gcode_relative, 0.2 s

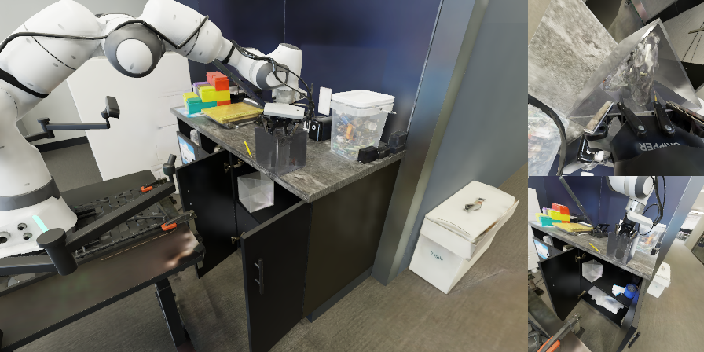R 776 6 108, 1 19 -98, -77 63 12, 49. Camera 204 -797 497, 46 74 -49, 84 -54 -2

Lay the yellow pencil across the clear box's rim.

G91 G1 X-0.5 Y3.2 Z45.2 A-0.2 B0.0 C0.1 S48.7
